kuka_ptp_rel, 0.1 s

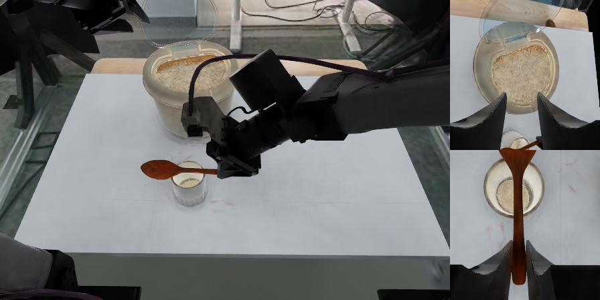R joints 53 104 67 -13 -22 -30, 230 71 78, 6 70 -71, 100 -2 7, 14. L joints -2 83 80 -32 21 -22, 400 220 277, 75 -39 -54, -10 -86 49, 34. Camera -102 63 563, 62 0 -79, 1 -100 1

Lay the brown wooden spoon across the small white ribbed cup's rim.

R: GRIP(0.0)
L: GRIP(34.6)
